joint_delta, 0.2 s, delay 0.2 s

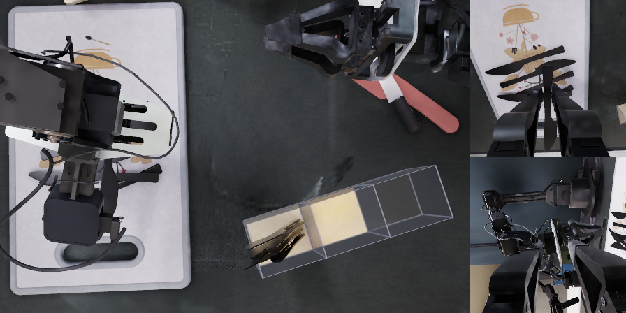R joints -1 -8 61 7 -52 87, 30 -50 221, 13 99 0, -1 0 -100, 26. L joints -8 5 20 2 67 89, -35 124 105, 2 3 -100, -10 -99 -3, 9. Camera -116 -2 709, 7 -2 -100, 0 -100 2

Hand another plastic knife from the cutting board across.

R500500500500500500499 L521483466498530321493
